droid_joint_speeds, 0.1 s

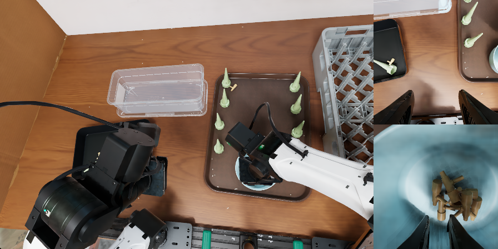R joints 52 99 55 -42 -6 47, 174 -15 32, -4 10 -99, 7 -99 -11, 18. L joints -29 45 64 -83 -12 -23, 150 205 249, 50 -3 -87, -6 -100 0, 43. Camera 40 24 754, 37 22 -91, 10 -98 -19

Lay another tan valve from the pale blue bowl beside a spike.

[0.00, 0.05, -0.05, 0.11, 0.00, 0.01, 0.80, 0.00, 0.00, 0.00, 0.00, 0.00, 0.00, 0.53]
